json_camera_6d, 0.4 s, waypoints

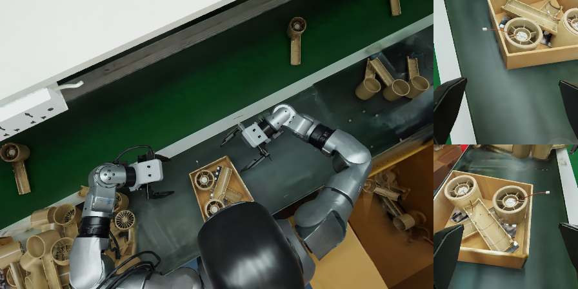R 46 33 714, -73 63 25, -60 -77 20, 81. L -129 86 699, 72 8 69, 13 96 -25, 81. Camera 819, 1 -24 -97
{"right": {"position": [0.046, 0.033, 0.714], "rotation": [-0.320, 0.010, -0.947, -0.603, -0.773, 0.196], "gripper": 0.081}, "left": {"position": [-0.129, 0.086, 0.699], "rotation": [0.681, -0.270, -0.681, 0.134, 0.960, -0.247], "gripper": 0.081}}

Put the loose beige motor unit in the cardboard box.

{"right": {"position": [0.046, 0.033, 0.714], "rotation": [-0.320, 0.010, -0.947, -0.604, -0.773, 0.196], "gripper": 0.082}, "left": {"position": [-0.127, 0.084, 0.696], "rotation": [0.671, -0.272, -0.690, 0.138, 0.960, -0.245], "gripper": 0.082}}
